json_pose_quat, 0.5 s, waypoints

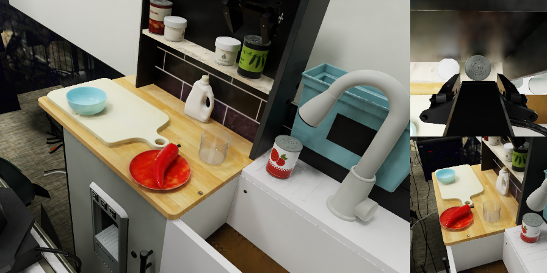R 408 -65 215, 51 -1 -86, 0 -100 2, 54. Camera -10 -318 331, 68 48 -56, 66 -74 16
{"arm": {"position": [0.408, -0.065, 0.215], "rotation": [0.007, 0.964, 0.003, 0.266], "gripper": 0.054}}

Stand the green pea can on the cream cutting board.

{"arm": {"position": [0.428, -0.064, 0.191], "rotation": [0.007, 0.964, 0.008, 0.267], "gripper": 0.056}}
